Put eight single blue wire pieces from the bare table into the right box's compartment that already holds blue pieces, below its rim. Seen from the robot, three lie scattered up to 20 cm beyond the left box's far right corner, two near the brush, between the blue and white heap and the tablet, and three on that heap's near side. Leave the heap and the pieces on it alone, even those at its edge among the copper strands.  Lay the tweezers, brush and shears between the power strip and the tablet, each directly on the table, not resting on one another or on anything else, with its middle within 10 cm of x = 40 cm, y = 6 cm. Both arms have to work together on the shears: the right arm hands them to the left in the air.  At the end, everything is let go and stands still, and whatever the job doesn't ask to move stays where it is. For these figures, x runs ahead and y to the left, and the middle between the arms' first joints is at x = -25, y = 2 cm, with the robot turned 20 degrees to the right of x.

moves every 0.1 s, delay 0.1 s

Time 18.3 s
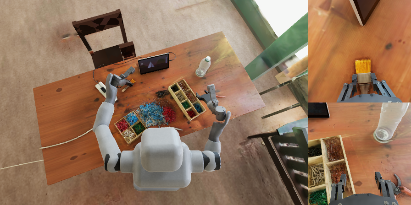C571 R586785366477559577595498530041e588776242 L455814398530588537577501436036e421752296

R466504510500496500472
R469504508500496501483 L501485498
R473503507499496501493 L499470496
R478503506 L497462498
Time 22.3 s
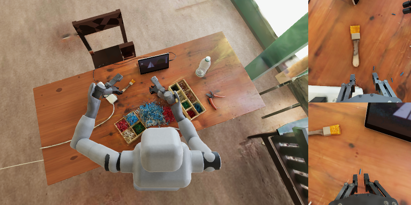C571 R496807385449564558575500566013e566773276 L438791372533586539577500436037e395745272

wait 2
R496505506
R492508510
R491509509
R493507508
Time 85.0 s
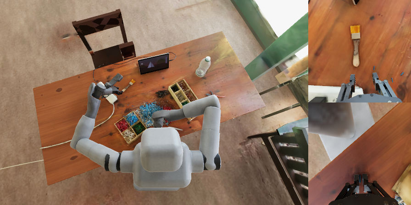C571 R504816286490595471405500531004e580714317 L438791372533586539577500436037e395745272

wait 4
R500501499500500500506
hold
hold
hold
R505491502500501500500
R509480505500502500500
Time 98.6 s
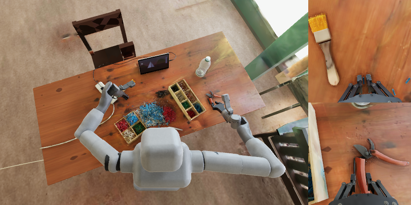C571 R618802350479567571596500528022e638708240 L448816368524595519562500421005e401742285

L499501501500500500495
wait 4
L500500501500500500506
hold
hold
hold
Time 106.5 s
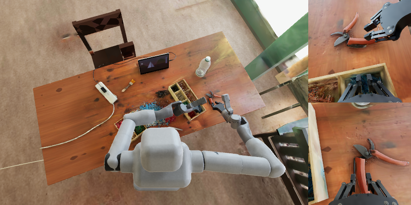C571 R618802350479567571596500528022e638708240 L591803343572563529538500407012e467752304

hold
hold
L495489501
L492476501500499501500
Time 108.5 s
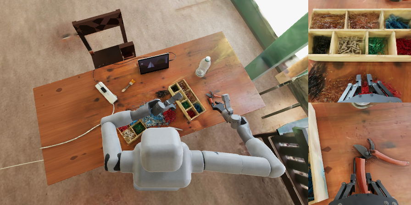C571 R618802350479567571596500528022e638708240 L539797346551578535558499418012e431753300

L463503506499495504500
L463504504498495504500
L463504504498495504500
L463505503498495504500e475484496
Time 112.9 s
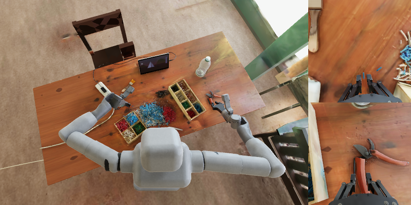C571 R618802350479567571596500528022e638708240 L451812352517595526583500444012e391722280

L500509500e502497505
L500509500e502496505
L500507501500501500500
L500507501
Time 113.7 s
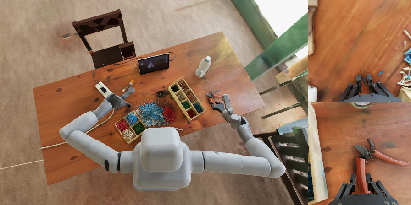C571 R618802350479567571596500528022e638708240 L451816352518595525583500444011e392722282

L499502499
L499502499
L499502499
L499502499
L499502499
L499502499
L499502499
L499502499
L499502499
L499502499
L499503499
L499503499
L499503499
L499503499
L499503499
L499503499
L499503499
L499503499
L499503499
L499503499
L498503499
L498503498
L498503498
L498503498
L499503498
L498503498500500501495
L498503498500500501495
L498502498499500501495
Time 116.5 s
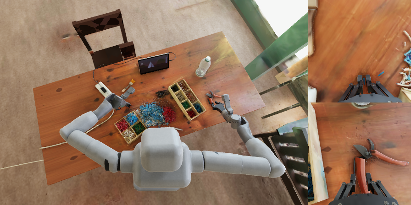C571 R618802350479567571596500528022e638708240 L452816352518595526583500444003e392722282

L499501499
L499501499
L499501499
L499501499
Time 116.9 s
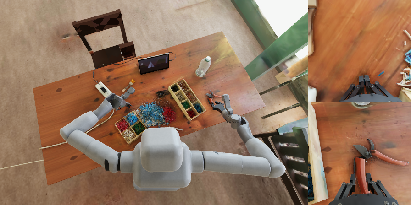C571 R618802350479567571596500528022e638708240 L452817352517595526582500443003e392722282

L499501499500500500506
L499501499
L499501499
L499501499
L499501499
L499501499
L499501499
L499501499
L499501499
L499501499
L499501499
L499501499
L499501499
L504490498
L510479498501501500500
L528467500504504498500
L540462499505506496500
L545463497505506496500
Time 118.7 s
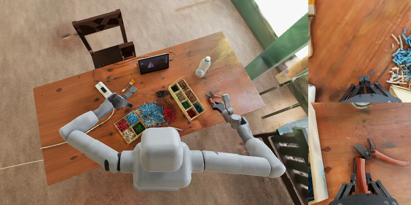C571 R618802350479567571596500528022e638708240 L458809351519595526581500442003e392721282

L542465498505505496500
L540474498504506496500
L538481499504506497500
L538489497504505497500
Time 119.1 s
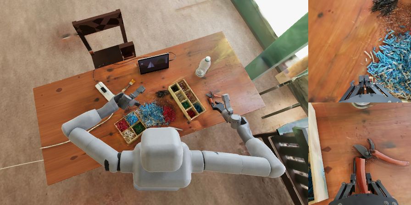C571 R618802350479567571596500528022e638708240 L474798350525592530577500436003e395720287

L539493497504505496500
L539496495503505496500e515501517
L539497496503505497500e516502517
L538497496503505497500
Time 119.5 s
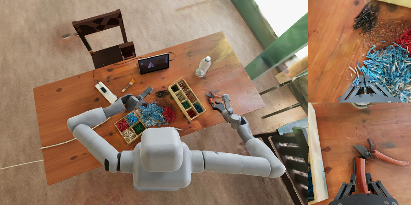C571 R618802350479567571596500528022e638708240 L489797350531589533573500431003e400722293

L539497496503505496500
L537498497504505496500
L537498497503505497500
L537498496503504497500
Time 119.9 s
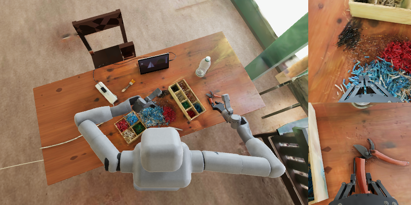C571 R618802350479567571596500528022e638708240 L506796348538586534567500426003e408725300

L538497496503504496500
L538498495502505496500
L537499496503505496500e522515509
L537499496503504496500e523516508
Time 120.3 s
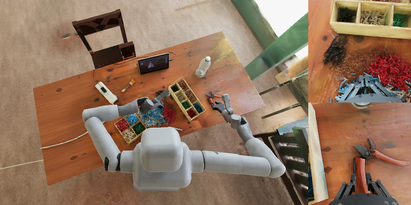C571 R618802350479567571596500528022e638708240 L519796347543583536563501422003e415728305

L538498495502504496500
L538497497502505496500
L538497496502505496500
L537498496502504496500
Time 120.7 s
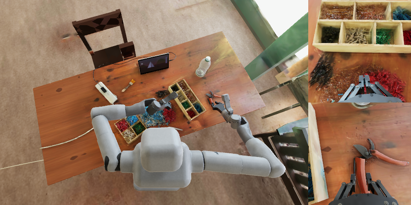C571 R618802350479567571596500528022e638708240 L534796346550579536558500418003e424733308

L538498495502504496500e525513504
L537499496502504496500e525514502
L538498495502505496500
L538497496502505496500
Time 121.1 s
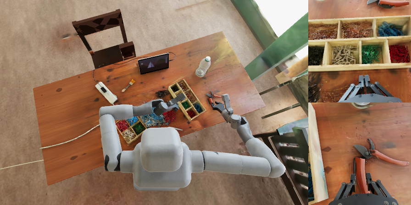C571 R618802350479567571596500528022e638708240 L551796345557575535552501414003e436737311

L537498496502504496500
L537498496502504496500
L537499495501505496500
L537498496501504496500e526509497
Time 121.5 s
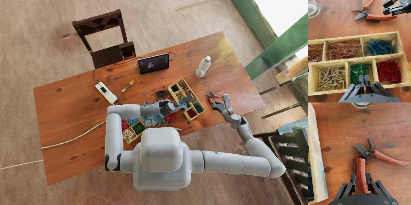C571 R618802350479567571596500528022e638708240 L566796344563570533546500411003e446739312

L536498497502504496500e526510496
L538498495501504495500
L535498497501504496500
L521499498501502498500
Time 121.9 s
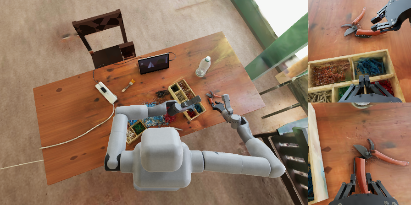C571 R618802350479567571596500528022e638708240 L579796343568566531541500409003e455741311

L516501499501501498500
L517503500501502498500
L513503498
L508505501
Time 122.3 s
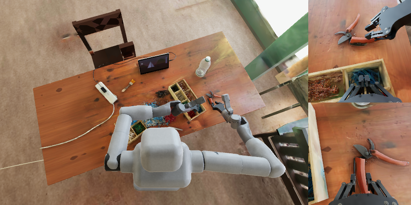C571 R618802350479567571596500528022e638708240 L586797342571564530538500408003e462742311

L506508501
L505508501e505508495
L505506501e504508495
L505505500
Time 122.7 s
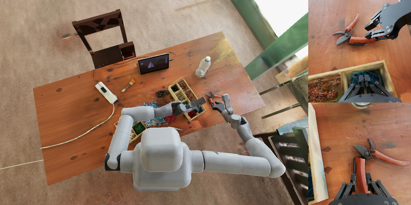C571 R618802350479567571596500528022e638708240 L588801343571564530538501408003e464743309

L504504501
L504504501
L504504501
L503502500
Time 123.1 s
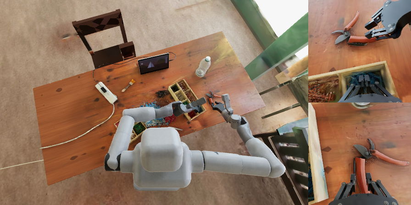C571 R618802350479567571596500528022e638708240 L590803343571564530538500408003e466744309

L502500500
L502498500
L502497500
L502497500
L501497500
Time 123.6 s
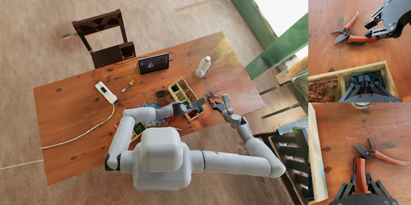C571 R618802350479567571596500528022e638708240 L590804343571564530538500408003e466745308

L501498501
hold
hold
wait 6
L500500500500500499514
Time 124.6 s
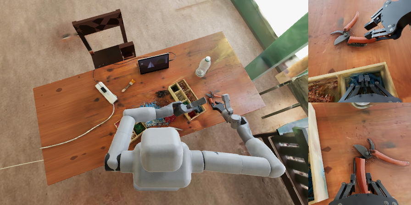C571 R618802350479567571596500528022e638708240 L590803343571564530538500408003e467745308

L500500500500500499509
L499501500500500500505
L499501499
L499501499
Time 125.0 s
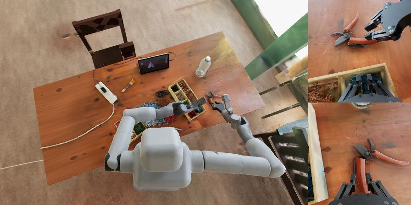C571 R618802350479567571596500528022e638708240 L590803344571563530538500408012e466745308

hold
L495489500
L492476500
L484476503500502501500
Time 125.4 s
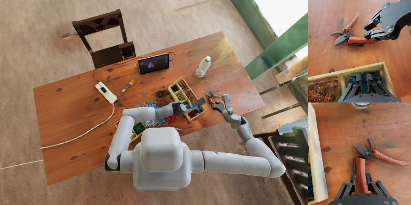C571 R618802350479567571596500528022e638708240 L589799343571564529538500408012e463743309

L477485502500503502500
L469494504500502502500
L466497502499503502500
L463499503499503503500
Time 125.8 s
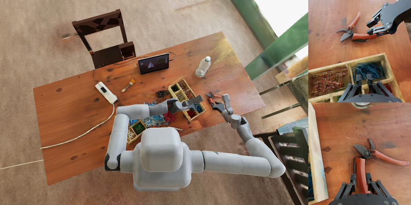C571 R618802350479567571596500528022e638708240 L577795344570566526534500406012e454741311

L464499504499503503500e469499500
L464500503499503503500e469500498
L464500502499502503500
L464501502499503503500
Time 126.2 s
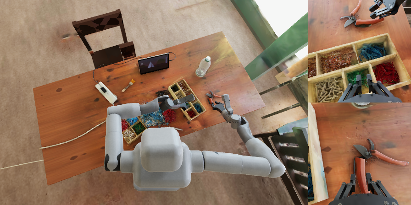C571 R618802350479567571596500528022e638708240 L564795344569569522531500405012e442739311

L464500503500503503500
L463502504500503503500
L464502503500503503500
L463503504500503504500e473495493
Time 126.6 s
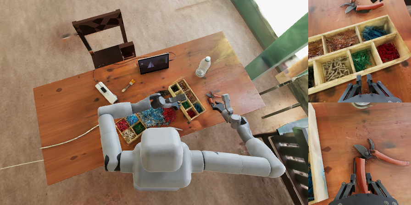C571 R618802350479567571596500528022e638708240 L548796345566573518526500403012e429735309

L464503503500503503500e474495491
L464504503499502502500
L463504503499503503500
L463504503500503504500
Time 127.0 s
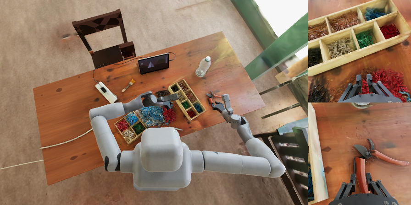C571 R618802350479567571596500528022e638708240 L533797345564576514521500402012e419731306

L464503504500502504500
L464504503500503503500
L464504504500503503500e479494487
L463504503499502503500e480496487
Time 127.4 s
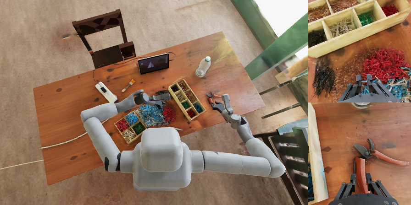C571 R618802350479567571596500528022e638708240 L518799346560579511517501401012e411726302

L465503502499502503500
L464504503500503503500
L464503503500503503500
L463504503500502503500
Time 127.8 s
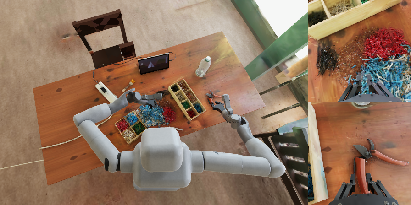C571 R618802350479567571596500528022e638708240 L506800346558581508513500401012e404724297

L463504505500502503500
L462505504500502504500
L462504505500502504500
L463504504500502503500e488499486
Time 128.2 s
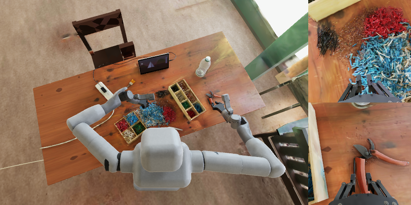C571 R618802350479567571596500528022e638708240 L491802346555584505508500400012e399720292

L463504505500502503500e488500486
L463505504500502503500
L463506504500502503500
L477504503
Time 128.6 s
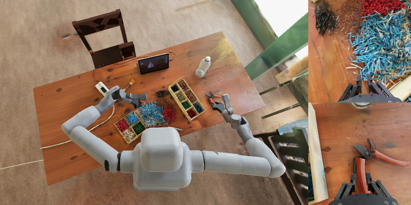C571 R618802350479567571596500528022e638708240 L476803347551586502504501400012e395719287

L480505503500501502500
L479505502
L476506503500500502500
L486504501
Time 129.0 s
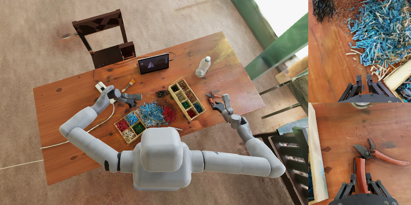C571 R618802350479567571596500528022e638708240 L467805348549587501502500400012e393718285

L489504501500501501500
L488504501
L487504502500500502500
L490504501
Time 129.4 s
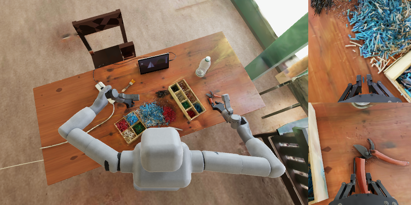C571 R618802350479567571596500528022e638708240 L463807348548588501500501400012e392718284

L492503501
L491503500
L491503500500501501500
L491504500
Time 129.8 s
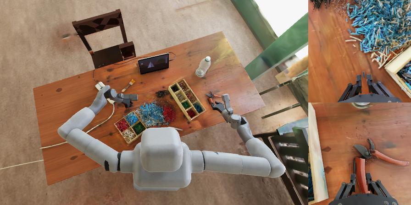C571 R618802350479567571596500528022e638708240 L460807348547588500500501400012e392718283

L494503500
L496502500
L498501499
L498501499
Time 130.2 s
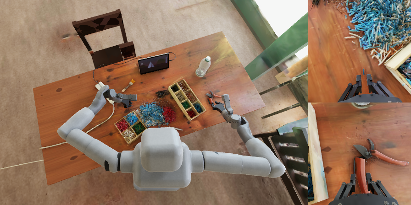C571 R618802350479567571596500528022e638708240 L458808348547588500500501400012e392718283

L498501499
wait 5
L504507499
L508511499
L509512499
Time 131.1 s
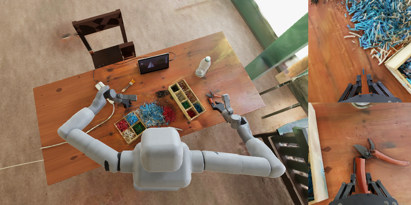C571 R618802350479567571596500528022e638708240 L459809348546589500500501400012e392718283

L506509500
L504508500499499500500
L503507500
L502507500
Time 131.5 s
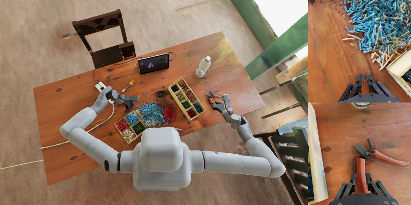C571 R618802350479567571596500528022e638708240 L461813348546589500500500400012e393720285

L502508500
L503508500
L502506500
L502503501
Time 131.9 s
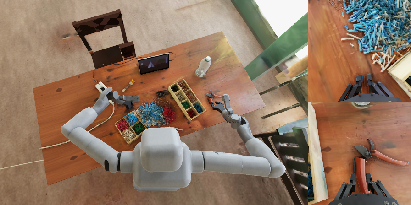C571 R618802350479567571596500528022e638708240 L462816348546589500500500400012e394721286

L501503500
L500503500
L500503500
L500503499
L500503499
L500503499
L500503499
L500503499
L500503499
L500503499
L500503499
L500503499
L500503499500499500495
L500503499500499500495
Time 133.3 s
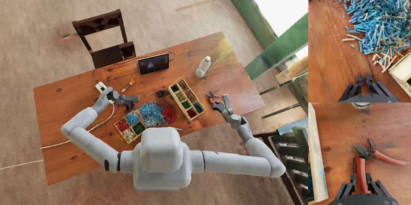C571 R618802350479567571596500528022e638708240 L462816348547588500500500400010e394721286

L500502500500500500495
hold
hold
hold
